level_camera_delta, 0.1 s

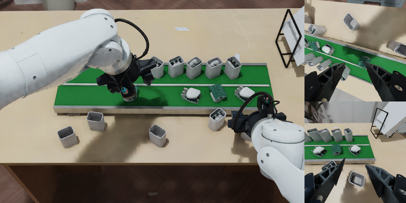R 243 783 506, 5 65 76, 100 0 -7, 54. L -56 747 567, 24 94 23, -95 28 -16, 50. Camera 869, -2 82 57, 100 2 0

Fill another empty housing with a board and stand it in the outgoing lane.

R494503485498508502501 L494507500503509507501
